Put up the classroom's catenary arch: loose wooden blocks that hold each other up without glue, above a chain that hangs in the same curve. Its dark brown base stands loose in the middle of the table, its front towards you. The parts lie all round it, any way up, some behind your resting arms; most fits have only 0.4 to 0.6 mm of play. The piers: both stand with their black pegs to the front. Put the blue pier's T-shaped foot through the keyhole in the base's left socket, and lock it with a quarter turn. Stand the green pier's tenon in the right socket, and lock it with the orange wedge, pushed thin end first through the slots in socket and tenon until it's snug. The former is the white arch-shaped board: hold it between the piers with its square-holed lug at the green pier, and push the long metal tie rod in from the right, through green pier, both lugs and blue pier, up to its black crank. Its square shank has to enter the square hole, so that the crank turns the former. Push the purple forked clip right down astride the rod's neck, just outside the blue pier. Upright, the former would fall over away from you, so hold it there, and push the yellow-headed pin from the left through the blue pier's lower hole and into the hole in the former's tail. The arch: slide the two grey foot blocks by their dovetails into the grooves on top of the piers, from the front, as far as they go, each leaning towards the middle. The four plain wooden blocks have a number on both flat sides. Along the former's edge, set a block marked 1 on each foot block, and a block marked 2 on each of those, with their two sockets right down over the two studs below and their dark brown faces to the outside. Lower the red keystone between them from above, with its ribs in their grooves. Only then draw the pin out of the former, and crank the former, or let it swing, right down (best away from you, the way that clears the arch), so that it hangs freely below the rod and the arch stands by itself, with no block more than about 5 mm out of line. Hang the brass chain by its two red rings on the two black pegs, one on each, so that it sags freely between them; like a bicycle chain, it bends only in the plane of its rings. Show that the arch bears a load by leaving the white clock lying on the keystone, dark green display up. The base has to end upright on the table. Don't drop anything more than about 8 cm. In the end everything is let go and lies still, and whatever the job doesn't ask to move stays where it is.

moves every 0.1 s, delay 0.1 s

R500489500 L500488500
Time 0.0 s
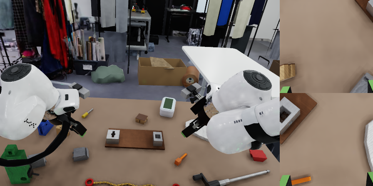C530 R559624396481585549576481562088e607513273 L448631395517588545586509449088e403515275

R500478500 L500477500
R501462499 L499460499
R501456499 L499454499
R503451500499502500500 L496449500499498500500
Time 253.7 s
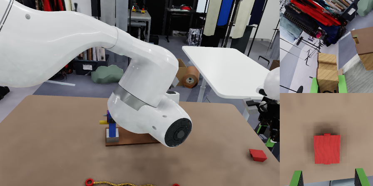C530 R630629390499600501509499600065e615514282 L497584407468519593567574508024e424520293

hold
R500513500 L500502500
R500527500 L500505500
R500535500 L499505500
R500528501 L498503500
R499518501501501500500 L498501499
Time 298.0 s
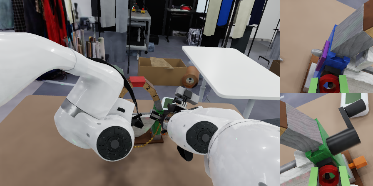C530 R531617402489551586593536491027e548544254 L484618395489552585587463534027e422517273

R498504505 L500503505
R499504503 L501503502
R499504502e500498504 L501503501
R499503501e502497503 L501502500
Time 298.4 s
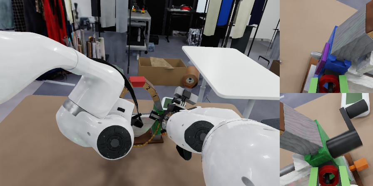C530 R531618403489550586593536491027e546545256 L483619396489552585587463534027e421517276

R500503500 L501502500
R500502500500500500514 L501501500500500500514
R499501500500500500511 L501500500500500500511
R499501500500500500511 L501500500500500500511
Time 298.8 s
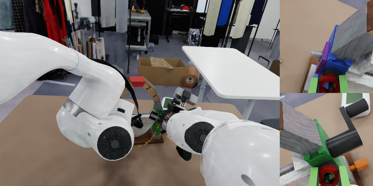C530 R530618403489550586593536491030e547545257 L484619396489552585587463534030e421517277

L501500500500500500505
L500501500
hold
hold
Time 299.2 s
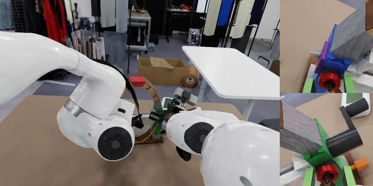C530 R530618403489550586593536491038e546545256 L484619396489551585587463534038e421517277

hold
hold
hold
hold
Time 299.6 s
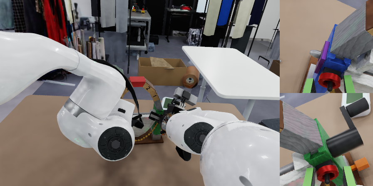C530 R530618403489550586593536491038e546545257 L484619396489551585587463534038e421517277

hold
hold
hold
hold
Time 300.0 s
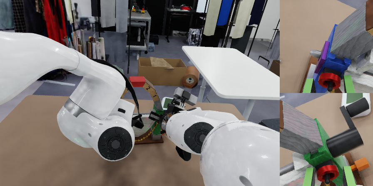C530 R530619403489550586593536491038e547544256 L484619396489551585587463534038e422517276

hold
R502494490 L501493490
R504488479 L503487480
R516477479497502500500 L500471474501495499500
R526472488495505500500 L495462476501491497500
R530476508493505501540 L491464491498490495522
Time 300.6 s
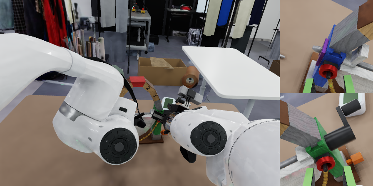C530 R534612397490552585592537488038e556538251 L484611389486550585584461537038e422518265

R526484518493504501540 L489472503496491494522
R522487523494504500540 L488476510496491493520
R514490514496503500538 L495483506497494495510
R513492514496502500530 L495482504496497494500
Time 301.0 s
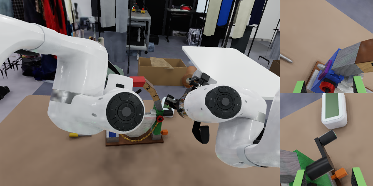C530 R545605405495559580591537479062e575522260 L480600391479555581575456549060e419519258

R518492518495503500521 L492480506494498492500
R523490527493504501513 L489472512492498490500
R513494519494502501500 L494481506495499493500
R509495518493502501500 L495482504494501493500
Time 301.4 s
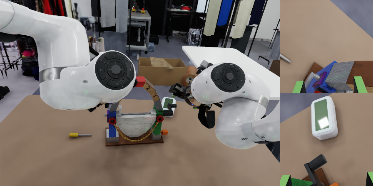C530 R553602413498565576589536472087e588516270 L477591395482563576568452556060e416519258

R511496521490503501500 L493478505493502491500
R515498532487503502500 L488468510491503489500
R507499521492501501500 L494481504495502493500
R501501515492499500500 L495482500495503493500
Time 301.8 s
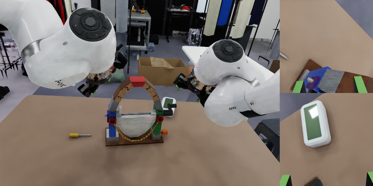C530 R558601424499575567587533463087e597514282 L473582398492571570563450559060e410518258

R500504517489499500500 L492475500494504491500
R502506527486499501500 L485465504492505489500
R498507529487497501500 L487467501492506490500
R494509522487496500500 L492469497493506490500
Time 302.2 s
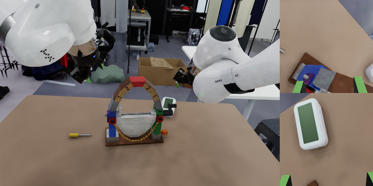C530 R559603432499584554587528460087e600515294 L469572399504577563560447561060e404518257

R493509520487496500500 L488467497494506490500
R491513525485495499500 L488467496494507489500
R486517526484493499500 L491468496494508487500
R487512520488495500500 L494476497496506490500
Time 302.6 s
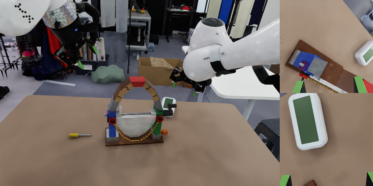C530 R557609442497593536590519461087e601521310 L465559399521581555557444560060e397518257

R488511519489495499500 L494483496496506490500
R488513519488493497500 L497485494496507489500
R486513519489494498500 L494486496497506490500
R489516522490494498500 L494490494498505492500
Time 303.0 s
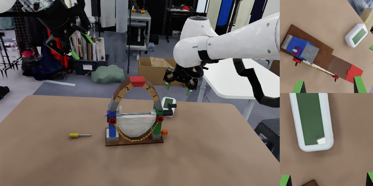C530 R553615450496598519593510466087e601532328 L462552398536580548554440559060e392519258

R490513516490494497500 L499496492499504492500
R487512517489495497500 L496497494499504492500
R491509514494496499500 L496497495500503495500
R496506507497497499500 L499498496500503496500
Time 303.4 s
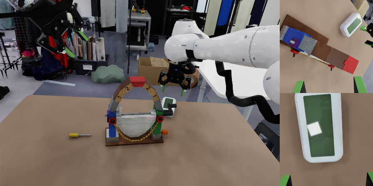C530 R549622457499600506596503471087e597548342 L460550396545577545551437558060e387520256

R497506502498498499500 L500500496500502496500
R495511502497498499500 L498500496500502496500
R495511504 L498499496500501497500
R497506502 L499499497500501497500
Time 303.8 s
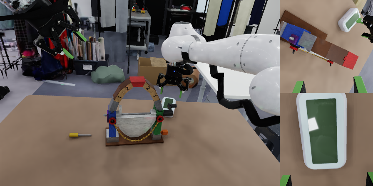C530 R549626459500600502596501473087e594555347 L459551395549576543550435558060e385520256

R497503501499499500500 L499499498500501497500
R496505501e492510503 L499499497500502497500
R496507502498498500500 L499499498500501497500
R495505501 L500499498
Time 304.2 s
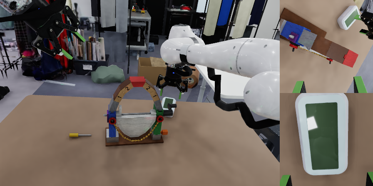C530 R549629460500600501597500474087e593559348 L458551394551575542549434558060e384521255

R496500500 L500498498
R498499499 L501498499
R498498498 L500498499
R498499498
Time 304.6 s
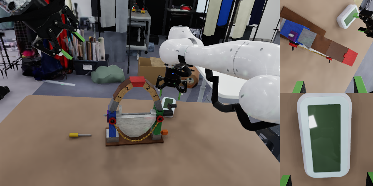C530 R548630460500600500597500475087e592561349 L458551394552575542548434558060e384521255

R497499499
R497499499
R498499499
hold
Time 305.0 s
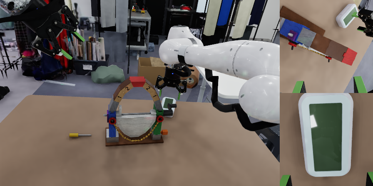C530 R548629460500600500597500475087e592561349 L458551394552574542548434557060e384521255

hold
hold
hold
R499514499
R499528499
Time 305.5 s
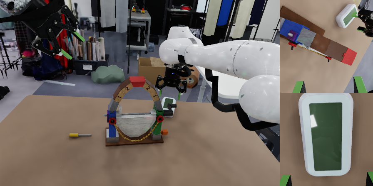C530 R548630460500600499597500475087e592561349 L458551394552574542548434557060e384521255

R499535501
R500528502
R500519501
R500515500
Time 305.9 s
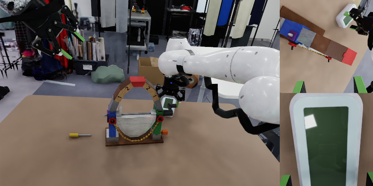C530 R547642459500600499597500476087e593562350 L458551394552574542548434557060e384521255

R500514501
R500511502
R500508502
R500507501
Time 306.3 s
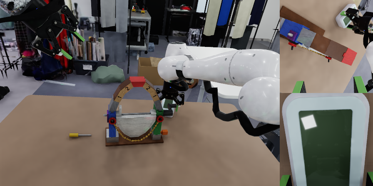C530 R547647459500600499597500476087e593563350 L458551394552574542548434557060e384521255

R500508501
R500507501
R500505502
R500504502
